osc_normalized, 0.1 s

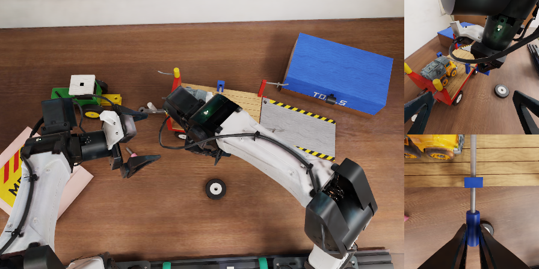R 290 -4 134, 19 -4 -98, -21 -98 0, 15. L 286 132 215, 26 -90 -34, -96 -28 0, 98. Camera 23 28 898, 36 -2 -93, -4 -100 0

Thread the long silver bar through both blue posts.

[0.006, -0.004, -0.006, 0.008, 0.006, -0.010, 1.00, 0.000, 0.000, 0.000, 0.000, 0.000, 0.000, -0.98]
